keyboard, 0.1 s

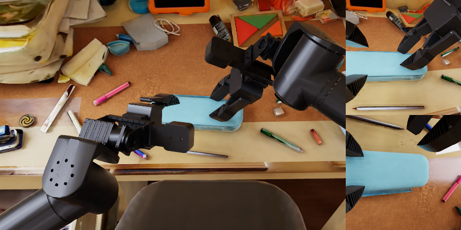R 58 812 545, -50 86 6, 10 -1 99, 46. L -42 768 500, 42 67 62, -8 70 -71, 45. Camera 860, -4 84 54, 100 5 0

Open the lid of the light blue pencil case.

R> r1 z22 L> x1
